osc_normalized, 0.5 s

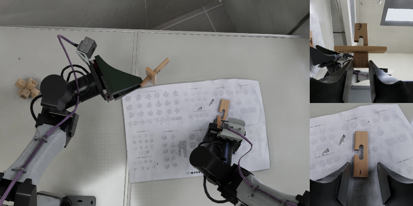R 259 -156 26, 90 -18 -39, -18 -98 3, 48. L 332 94 233, 45 -89 -1, 2 0 100, 27. Camera 146 42 1028, 17 1 -99, 4 -100 0

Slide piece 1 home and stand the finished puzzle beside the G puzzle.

[-0.003, -0.002, -0.001, 0.000, 0.000, 0.000, -0.10, 0.001, 0.000, -0.005, 0.001, 0.004, 0.001, 1.00]
